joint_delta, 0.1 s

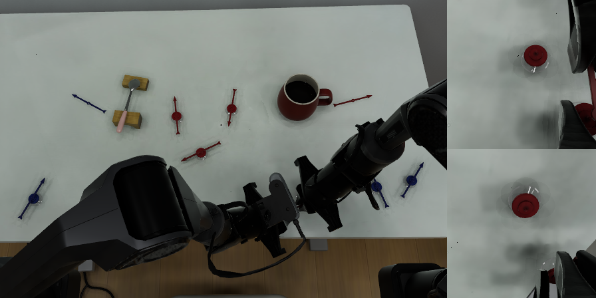R joints 27 123 -31 76 12 22, 176 -154 61, -8 20 -98, -93 -37 0, 8. L joints -69 143 -56 -4 -31 4, 160 -115 41, 24 -63 -73, -93 -36 0, 22. Camera -1 5 855, 35 0 -94, -2 -100 -1

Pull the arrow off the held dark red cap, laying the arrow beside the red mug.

R407482501338511575492 L501529489505482496489
